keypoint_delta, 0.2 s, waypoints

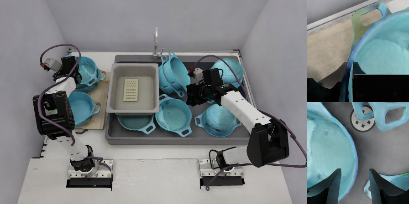R 201 839 486, -41 79 45, 86 17 49, 38. L -439 847 606, -66 59 46, 43 -21 88, 8. Camera 975, 1 87 50, 100 -2 0

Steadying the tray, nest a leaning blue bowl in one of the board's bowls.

R500500500496499498504501502 L500507502502505494509502509
